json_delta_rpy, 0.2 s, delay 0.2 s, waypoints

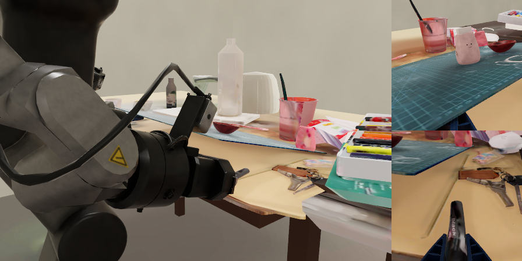R 169 -319 27, 89 33 -31, 34 -94 0, 18. L 172 58 69, 83 -56 -1, -56 -83 0, 0. Camera -142 -729 222, 51 83 -22, 85 -52 0

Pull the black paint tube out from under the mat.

{"right": {"position": {"x": -0.4, "y": -1.0, "z": 0.9}, "rotation": {"roll": 0.0, "pitch": -0.1, "yaw": -0.2}, "grip": 0.00}, "left": {"position": {"x": 2.0, "y": 5.7, "z": -13.4}, "rotation": {"roll": 1.6, "pitch": 2.3, "yaw": -0.1}}}
